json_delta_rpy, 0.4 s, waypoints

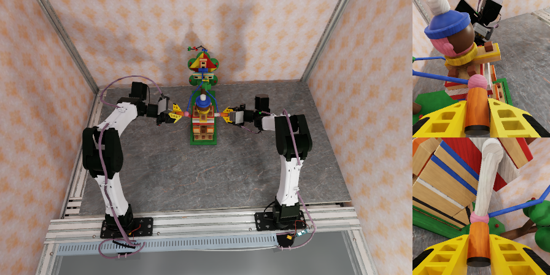R 475 -123 90, 30 92 -24, 67 -3 74, 19. L 414 90 186, 5 -94 -33, -97 3 -24, 20. Camera -175 4 956, 52 -3 -85, -5 -100 0

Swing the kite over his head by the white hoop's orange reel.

{"right": {"position": {"x": -3.2, "y": -0.6, "z": -1.8}, "rotation": {"roll": -0.2, "pitch": 1.8, "yaw": 0.0}, "grip": 0.58}, "left": {"position": {"x": 1.5, "y": -1.5, "z": 1.0}, "rotation": {"roll": 0.2, "pitch": -1.5, "yaw": 0.0}, "grip": 0.59}}
